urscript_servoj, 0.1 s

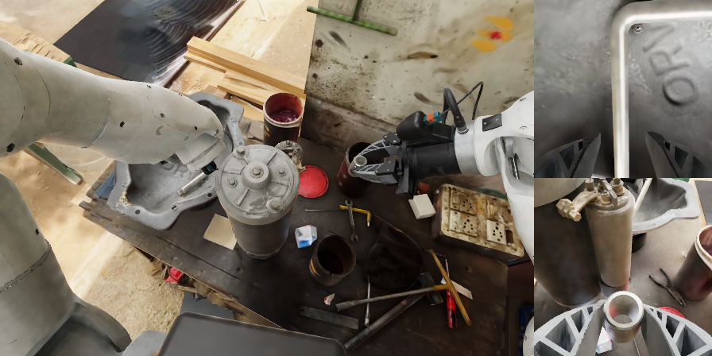R joints -42 -32 71 -111 21 55 87, 375 -128 343, 12 72 -68, 98 -17 -1, 24. L joints 127 77 -103 -114 -30 26 -32, 462 266 192, 43 39 -82, -75 65 -9, 33. Camera 86 -7 797, 46 8 -89, 18 -98 0
servoj([-0.7413, -0.5594, 1.2334, -1.9322, 0.3653, 0.9588, 1.5205]) # right
rq_move(179) # right
servoj([2.2228, 1.3420, -1.7992, -1.9930, -0.5209, 0.4480, -0.5528]) # left
rq_move(150) # left

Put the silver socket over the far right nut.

servoj([-0.4251, -0.6222, 1.0183, -1.9171, 0.4535, 1.0049, 1.5603]) # right
rq_move(255) # right
rq_move(147) # left
